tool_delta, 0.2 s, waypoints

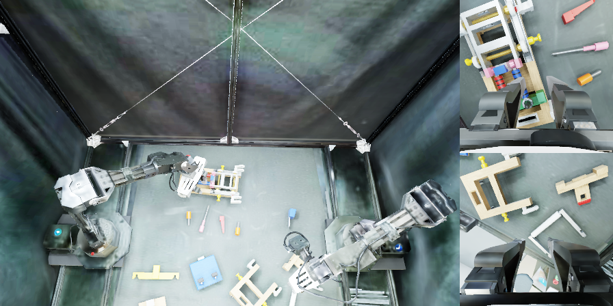R 251 1053 64, -17 98 -11, 87 20 45, 28. L -72 1140 406, 24 97 -6, -41 4 -91, 29. Camera 1236, 3 90 44, 100 -3 0

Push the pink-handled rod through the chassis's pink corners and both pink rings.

R500500500500500500501 L513517507497497522508
